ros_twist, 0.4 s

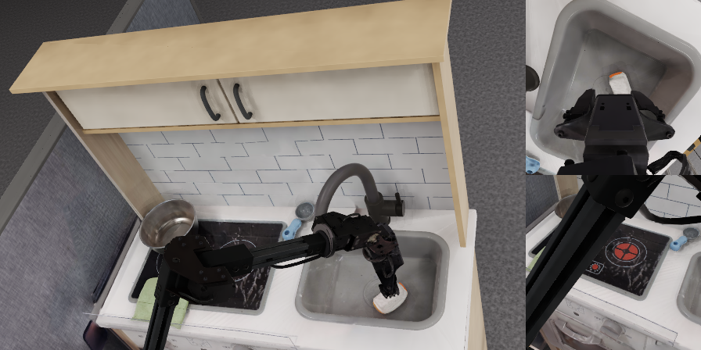R 320 -274 75, 11 2 -99, -89 -44 -10, 48. Camera -188 -513 957, 57 42 -70, 28 -91 -31

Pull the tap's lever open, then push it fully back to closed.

twist: {linear: {x: 0.035, y: 0.002, z: 0.081}, angular: {x: 0.15, y: -0.15, z: -0.65}}
gripper: {position: 0.048}
